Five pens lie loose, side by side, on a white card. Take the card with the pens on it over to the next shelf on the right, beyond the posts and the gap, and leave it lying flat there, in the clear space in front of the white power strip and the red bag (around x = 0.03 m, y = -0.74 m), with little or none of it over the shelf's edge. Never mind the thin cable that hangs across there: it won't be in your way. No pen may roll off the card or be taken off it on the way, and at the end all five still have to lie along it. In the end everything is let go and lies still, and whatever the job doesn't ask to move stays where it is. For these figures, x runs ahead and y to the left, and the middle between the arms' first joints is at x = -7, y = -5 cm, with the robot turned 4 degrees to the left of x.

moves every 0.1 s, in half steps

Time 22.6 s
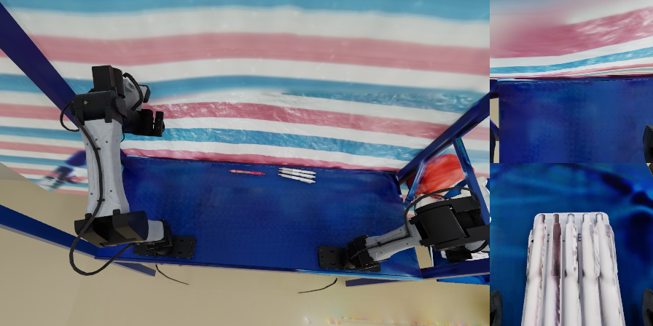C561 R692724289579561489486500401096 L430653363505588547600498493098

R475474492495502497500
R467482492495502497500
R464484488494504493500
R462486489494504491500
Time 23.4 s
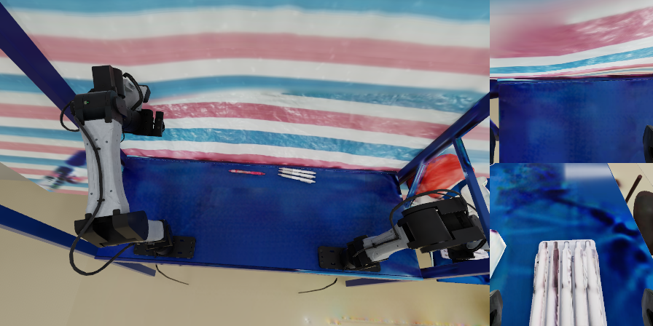C561 R690714288586549487485501401096 L430653363505588547600498493098

R477512498497500503500
R484514500
R485512499
R485512499
R485512499
R484514500
R485512499
R485514499
R485514499
R484514500
R484514500
R484514500
R484514500
R484514500
R484514500
R484514500
R485514499
R485512499
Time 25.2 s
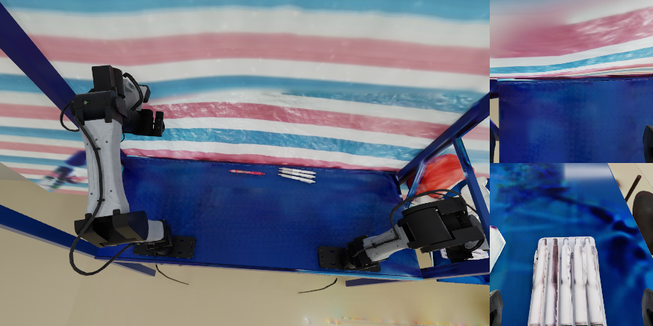C561 R689714288586549487485500401096 L430653363505588547600498493098

R490508500
R492506500
R492504500
R493504498
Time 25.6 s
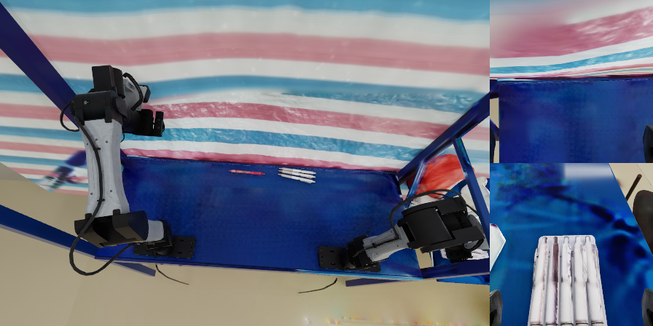C561 R689715288586549487485500401096 L430653363505588547600498493098

R494504500
R492504500
R493504498
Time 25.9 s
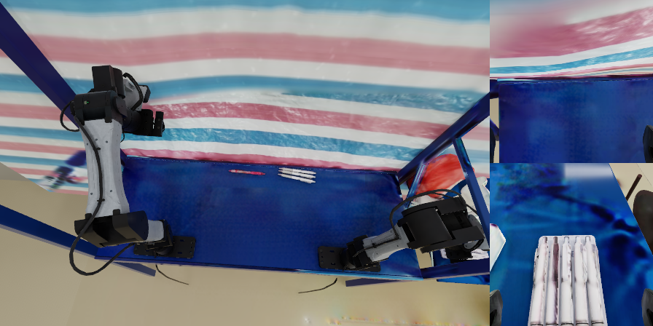C561 R689715288586549487485500401096 L430653363505588547600498493098

done
